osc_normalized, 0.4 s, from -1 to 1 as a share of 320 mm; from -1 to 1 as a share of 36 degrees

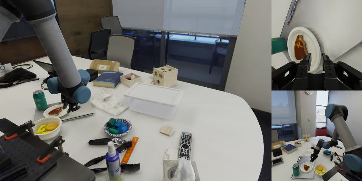R 480 190 71, -6 57 -82, 7 -82 -57, 24. Camera -69 -619 641, 76 46 -46, 51 -86 -2

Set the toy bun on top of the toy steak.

[-0.090, -0.015, 0.140, -0.105, 0.008, -0.076, -0.71]
